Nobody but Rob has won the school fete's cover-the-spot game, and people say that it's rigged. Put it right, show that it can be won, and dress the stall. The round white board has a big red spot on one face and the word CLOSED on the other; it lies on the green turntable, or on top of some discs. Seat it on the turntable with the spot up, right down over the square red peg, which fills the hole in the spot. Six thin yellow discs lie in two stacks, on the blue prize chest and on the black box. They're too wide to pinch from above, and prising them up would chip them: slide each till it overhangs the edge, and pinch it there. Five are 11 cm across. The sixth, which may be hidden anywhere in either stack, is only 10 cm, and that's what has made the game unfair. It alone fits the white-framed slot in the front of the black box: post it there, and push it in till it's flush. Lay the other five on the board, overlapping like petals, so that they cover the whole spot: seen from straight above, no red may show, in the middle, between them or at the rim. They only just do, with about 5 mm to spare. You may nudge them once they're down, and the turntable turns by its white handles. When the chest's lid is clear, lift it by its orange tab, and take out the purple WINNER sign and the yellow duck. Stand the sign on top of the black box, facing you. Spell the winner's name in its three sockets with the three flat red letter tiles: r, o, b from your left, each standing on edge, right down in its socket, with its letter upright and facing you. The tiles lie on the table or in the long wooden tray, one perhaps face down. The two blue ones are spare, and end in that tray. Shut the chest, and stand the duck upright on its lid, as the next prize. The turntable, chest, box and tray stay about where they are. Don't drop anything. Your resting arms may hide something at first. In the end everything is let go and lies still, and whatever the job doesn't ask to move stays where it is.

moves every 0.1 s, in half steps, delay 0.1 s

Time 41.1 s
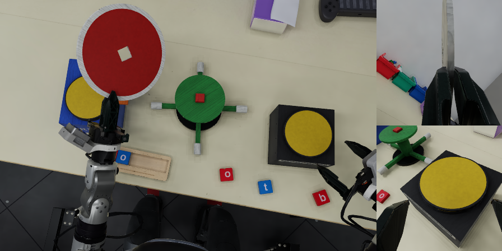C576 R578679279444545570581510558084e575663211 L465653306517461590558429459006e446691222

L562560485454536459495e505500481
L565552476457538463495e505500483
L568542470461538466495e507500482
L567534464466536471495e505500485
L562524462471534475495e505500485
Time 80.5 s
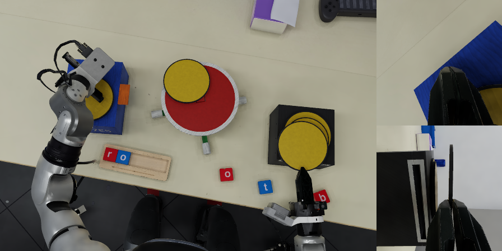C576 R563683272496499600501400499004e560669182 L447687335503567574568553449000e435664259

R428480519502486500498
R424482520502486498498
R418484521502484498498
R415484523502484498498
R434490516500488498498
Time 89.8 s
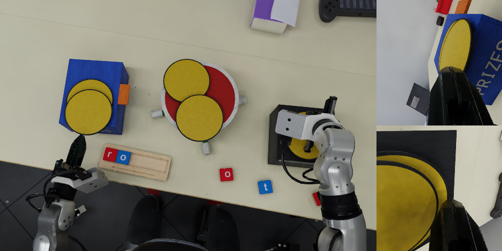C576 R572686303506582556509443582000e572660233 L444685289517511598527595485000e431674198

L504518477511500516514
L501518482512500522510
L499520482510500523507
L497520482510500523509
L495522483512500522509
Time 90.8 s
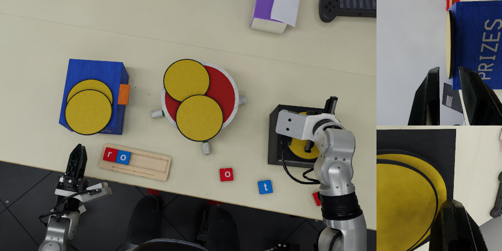C576 R572686303506582557509443582000e572660233 L442689285516497599500600503020e434674195

L501508492
L503508491
L503506493
L502504498
hold
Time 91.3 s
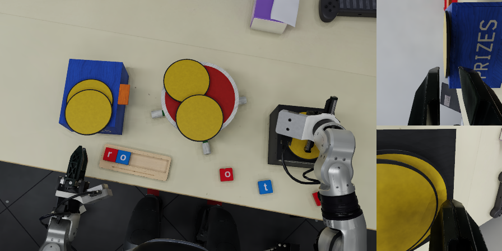C576 R572686303506582557509443582000e572660233 L442690285516498599500600502020e434674194

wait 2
L501500516
L501500528
L500504533
L499506527
L500506520498500500494
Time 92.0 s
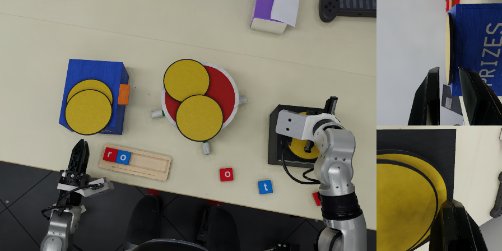C576 R572686303506582557509443582000e572660233 L443689289517497599500600503020e434676197

L499504518498500500494
L499504516
L499504518
L499502518
L499504514
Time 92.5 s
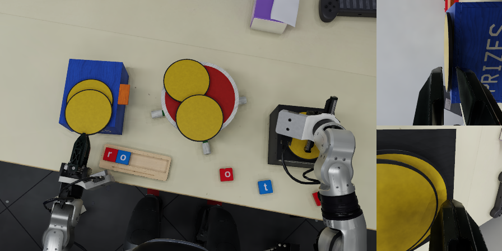C576 R572686303506582557509443582000e572660233 L443690293517498599500600502015e433678201

L497502507
L498502502
L498500502500500498486
L498500502500500498486
hold
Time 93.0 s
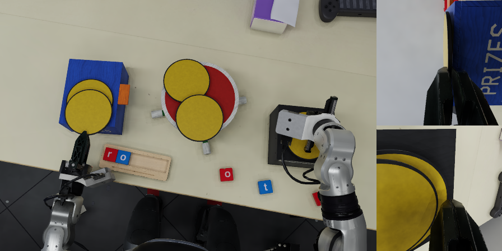C576 R572686303506582557509443582000e572660233 L443690294517498599500600502004e433679202

hold
hold
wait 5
L507488495500504500498
L516474489500508500498
L548470495502522498498
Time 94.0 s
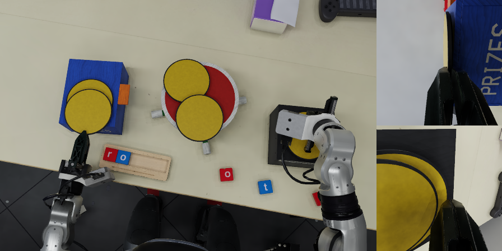C576 R572686303506582557509443582000e572660233 L444690293517499599501600501003e432678202

L572470507506534497498
L559484510504528497498
L564490507503528495498
L569492510501532494498
L558490508501526496498
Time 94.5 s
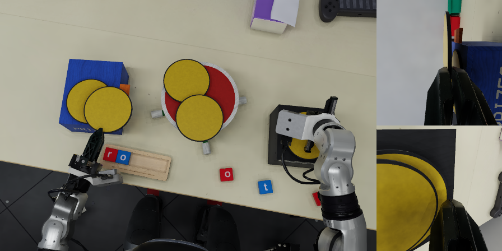C576 R572686303506582557509443582000e572660233 L456686294536497593502600502003e429677206

L560492507501528496498
L568492508501532496498
L556492506501526496498
L560496506499528496498
L568492508501530494498
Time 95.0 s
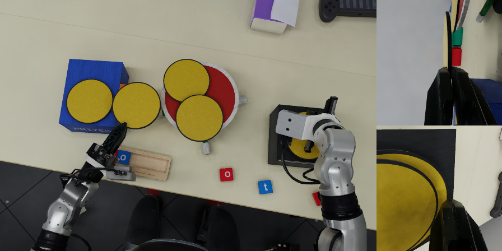C576 R572686303506582557509443582000e572660233 L469684297555496583505600502003e427679215

L556490508501526496498
L549496503499524496498
L547494504501524496498
L550490505501524496498
L539494503501518496498
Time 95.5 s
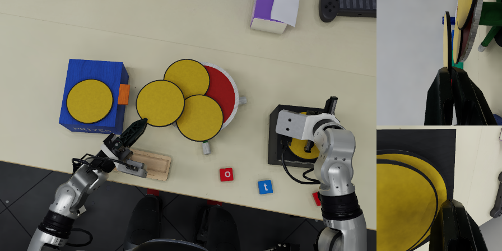C576 R572686303506582557509443582000e572660233 L481683298570494571507600501003e428680224

L531500505502512498498
L524504508502508498498
L522502508502506498498
L519502507
L518500507504504497498
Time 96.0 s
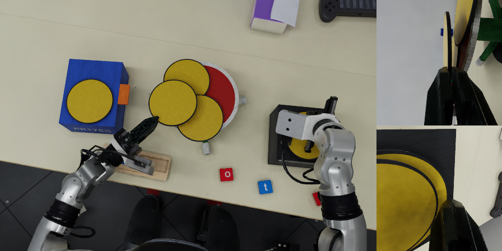C576 R572686303506582557509443582000e572660233 L486684299575494566508600499003e429681229

L518500507504504497498
L518500507504504497498
L513496504
L509494503
L506490501
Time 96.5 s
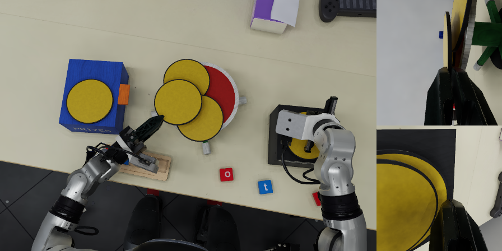C576 R572686303506582557509443582000e572660233 L489686301576494565508600499003e431682231

L504488501
L504488501506502497498
L506488501506502497498
L504492501
L502496500
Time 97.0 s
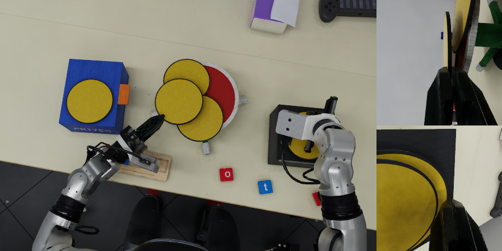C576 R572686303506582557509443582000e572660233 L489685301576493564509600500003e431682231

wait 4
L500504500
L498510500500504500498
L498516500
L496518501
L496514501
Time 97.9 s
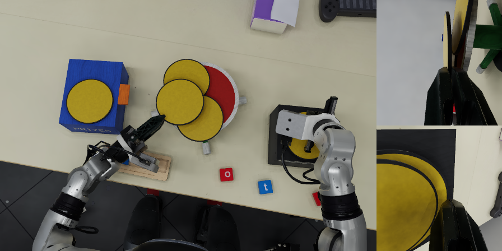C576 R572686303506582557509443582000e572660233 L489686301578491563510599501003e431682232

L498508500
L498504500498502502518
L498502500498502502518
L498502500498500500512
hold
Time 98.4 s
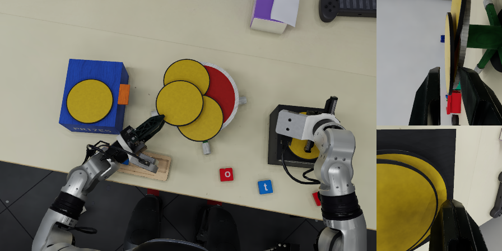C576 R572686303506582557509443582000e572660233 L489687301578492562509600501019e431681233

hold
hold
hold
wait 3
R500508500 L476502482
R502514500 L453504464
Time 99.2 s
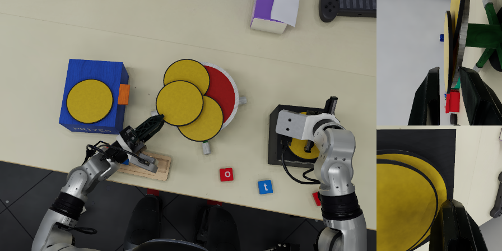C576 R572686303506582557509443582000e572660232 L489688300578493562509600500020e430681232

R502514500 L455496463
R500518502 L479488483
R496522503 L495488497
R496518501 L498492500
R498512498 L498494500
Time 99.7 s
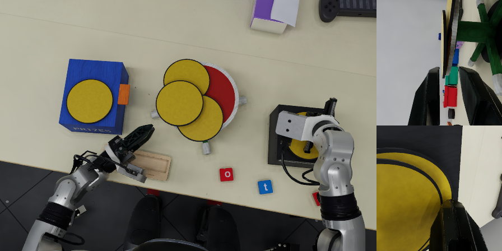C576 R572689304506582558509442581000e572661232 L483689295578493562509600499020e427679227

R498512486 L498494500
R495512474 L498496500
R494512465494500499500
R493512463492500499500
R493512461492500501500
